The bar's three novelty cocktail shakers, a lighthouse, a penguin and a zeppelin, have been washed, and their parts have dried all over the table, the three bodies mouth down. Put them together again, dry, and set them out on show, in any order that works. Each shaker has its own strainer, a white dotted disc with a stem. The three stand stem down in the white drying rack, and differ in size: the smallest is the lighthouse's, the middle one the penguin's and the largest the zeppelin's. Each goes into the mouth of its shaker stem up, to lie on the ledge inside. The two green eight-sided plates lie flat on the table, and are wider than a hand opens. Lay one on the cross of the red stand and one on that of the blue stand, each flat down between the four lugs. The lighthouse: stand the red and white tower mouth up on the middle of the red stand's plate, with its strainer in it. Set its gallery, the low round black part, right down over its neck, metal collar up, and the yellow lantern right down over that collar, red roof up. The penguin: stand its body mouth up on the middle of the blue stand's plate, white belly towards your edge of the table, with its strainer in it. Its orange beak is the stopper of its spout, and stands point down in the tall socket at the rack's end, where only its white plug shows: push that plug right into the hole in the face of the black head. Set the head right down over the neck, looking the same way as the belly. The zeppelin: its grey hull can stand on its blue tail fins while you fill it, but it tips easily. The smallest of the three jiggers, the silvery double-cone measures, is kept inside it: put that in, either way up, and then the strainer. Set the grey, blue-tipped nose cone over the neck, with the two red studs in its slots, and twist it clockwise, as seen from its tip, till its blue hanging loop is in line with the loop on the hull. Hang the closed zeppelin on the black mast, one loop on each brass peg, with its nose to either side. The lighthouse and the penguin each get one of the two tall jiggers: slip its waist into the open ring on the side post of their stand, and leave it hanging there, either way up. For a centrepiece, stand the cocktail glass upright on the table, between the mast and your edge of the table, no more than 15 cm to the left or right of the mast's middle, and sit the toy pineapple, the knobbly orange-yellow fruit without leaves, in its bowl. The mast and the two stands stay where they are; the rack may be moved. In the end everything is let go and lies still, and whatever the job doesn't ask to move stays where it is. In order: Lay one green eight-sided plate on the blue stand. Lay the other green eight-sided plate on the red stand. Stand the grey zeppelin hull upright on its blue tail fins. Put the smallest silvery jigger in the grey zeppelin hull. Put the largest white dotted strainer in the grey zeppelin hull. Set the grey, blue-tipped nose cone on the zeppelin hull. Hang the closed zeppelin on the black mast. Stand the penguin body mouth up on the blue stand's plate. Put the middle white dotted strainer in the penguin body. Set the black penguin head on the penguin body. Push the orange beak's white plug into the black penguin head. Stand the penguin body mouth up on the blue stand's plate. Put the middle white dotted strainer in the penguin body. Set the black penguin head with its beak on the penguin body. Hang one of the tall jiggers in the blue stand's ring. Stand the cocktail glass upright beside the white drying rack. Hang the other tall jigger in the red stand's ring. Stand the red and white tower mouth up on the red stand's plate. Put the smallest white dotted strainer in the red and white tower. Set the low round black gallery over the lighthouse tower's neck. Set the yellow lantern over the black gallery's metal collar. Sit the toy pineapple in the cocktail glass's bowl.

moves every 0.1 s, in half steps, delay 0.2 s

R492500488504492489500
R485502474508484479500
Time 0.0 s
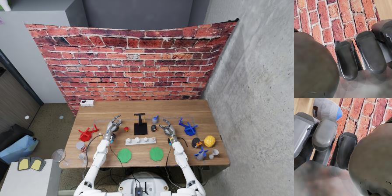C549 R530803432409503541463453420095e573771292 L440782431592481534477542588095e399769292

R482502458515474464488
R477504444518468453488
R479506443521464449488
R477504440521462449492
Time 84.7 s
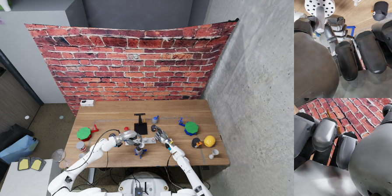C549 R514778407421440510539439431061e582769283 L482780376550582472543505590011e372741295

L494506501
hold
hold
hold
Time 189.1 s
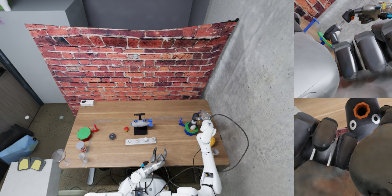C549 R603768429478594524423498436052e593754299 L523793371508473596597481486058e425779255

hold
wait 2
R500508502
R500516502502502502490
R500522500
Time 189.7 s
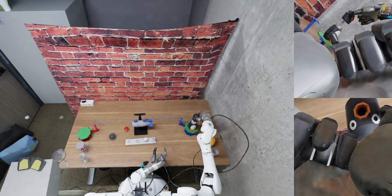C549 R604768428478594525423499436052e593755298 L523793371508473596597481486059e425779255

R500524498
R500522500
R498522500
R502518500500500508490
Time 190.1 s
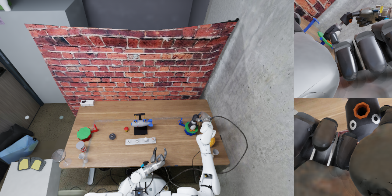C549 R604772429477594525422498437052e591757297 L523793371508473596597481486059e425779255

R504516499501500515490
R513512498501502516490
R513510498499502516490
R512510500499500516490
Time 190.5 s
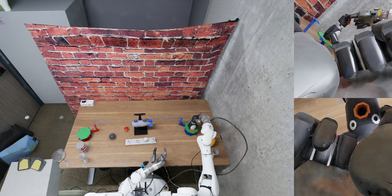C549 R604775429470592526423492437052e590758297 L523793371508473596597481486059e425779255

R512506502501500515490
R510508500500502508490
R504510499
R498506502
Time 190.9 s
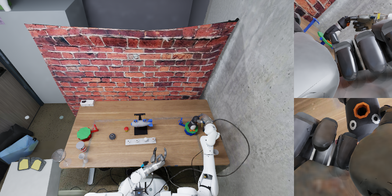C549 R606777429462589526424485437052e590758297 L523793371508473596597481486059e425779255

R494506501
R492504500500500498490
R490504500
R492506500500500492490
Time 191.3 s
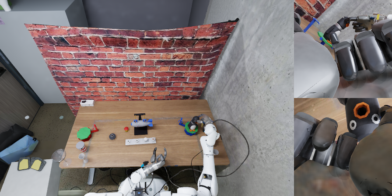C549 R605778429462589526423485437052e589759297 L523793371508473596597481486059e425779255

R494506499499500485490
R492506498499498484490
R490508498499498485490
R494508499498500487490
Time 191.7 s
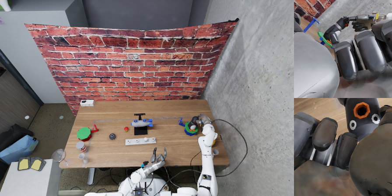C549 R604779429469591526423491437052e589759296 L523793371508473596597481486059e425779255

R496510499500500492490
R496512499500500492490
R498516498498500491490
R497516495
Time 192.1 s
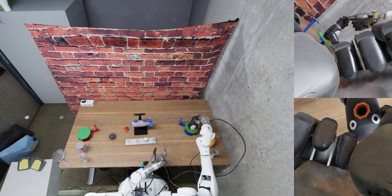C549 R604778429475593527422498437052e589759296 L523793371508473596597481486059e425779255

R499516496
R499516496
R499516496
R499516496
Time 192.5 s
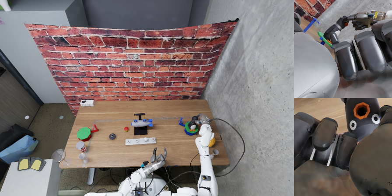C549 R603779429477593527422500437052e589759296 L523793371508473596597481486059e425779255

R499516496
R499516496
R499516496
R499516496
R499516496
R499516496
R499516494
R499516494
R501504496
R500494498
R502482502500500500490
R501472506
R501478504
R502488502
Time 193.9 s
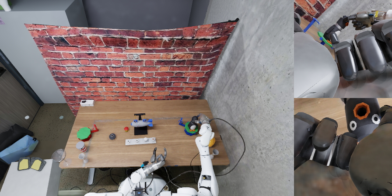C549 R603777429477594526422498437052e590759296 L523793371508473596597481486059e425779255

hold
hold
R506500499502502511490
R511504498502502521490
R515510495503502525490
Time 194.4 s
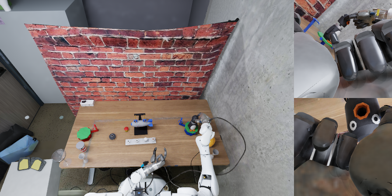C549 R603775429474593527422497437052e590759296 L523793371508473596597481486059e425779255

R515510495503502527490
R513514497501502516490
R509516498
R496510499
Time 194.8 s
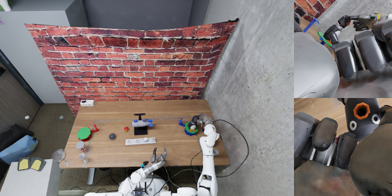C549 R606777429461588529423486438052e589760296 L523793371508473596597481486059e425779255

R492508498498500498490
R492506500
R490506500
R492506498500500492490
